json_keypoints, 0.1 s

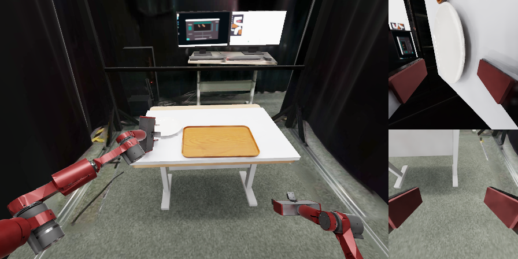R 621 -422 -191, 72 1 -69, 0 -100 -1, 92. L 876 191 49, 84 -21 -50, -49 12 -87, 72. Base. Camera 89 0 588, 83 -1 -56, -2 -100 -1
{"right": {"points": [534.0, -422.6, -107.8, 620.9, -365.8, -189.9, 621.0, -477.6, -191.1]}, "left": {"points": [775.4, 216.4, 108.8, 853.8, 196.8, 8.9, 898.4, 185.6, 88.4]}, "base": [0.0, 0.0, 0.000]}

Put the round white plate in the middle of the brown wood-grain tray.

{"right": {"points": [533.9, -422.6, -107.8, 620.9, -365.5, -189.8, 621.0, -477.4, -191.2]}, "left": {"points": [789.2, 211.8, 104.5, 867.9, 192.3, 5.1, 912.0, 181.1, 83.7]}, "base": [-0.1, 0.1, 0.000]}
